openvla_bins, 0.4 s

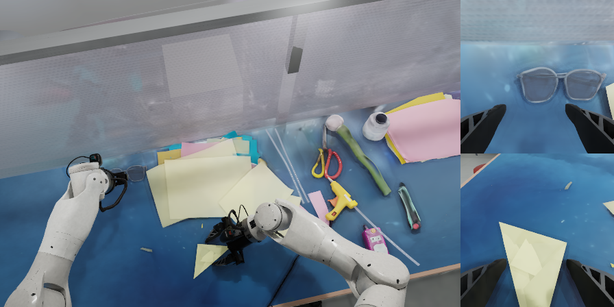R -53 305 1184, -73 51 44, -32 -84 45, 71. L -388 92 1232, -6 4 100, 98 -19 7, 70. Camera 1200, -2 -46 -89

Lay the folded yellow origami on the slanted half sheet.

127 128 129 128 128 128 221 128 128 128 128 128 128 218
